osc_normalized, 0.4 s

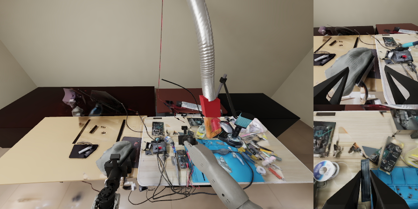R 651 -165 48, 64 0 -77, 0 -100 0, 22. L 441 259 172, 92 3 -40, 3 -100 -2, 89. Base. Camera 152 63 812, 78 -2 -63, -2 -100 1

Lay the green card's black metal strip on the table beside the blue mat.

[-0.001, -0.007, -0.163, 0.002, 0.024, -0.009, 0.60, 0.000, 0.000, 0.000, 0.000, 0.000, 0.000, -0.98, 0.001, 0.000, 0.003]
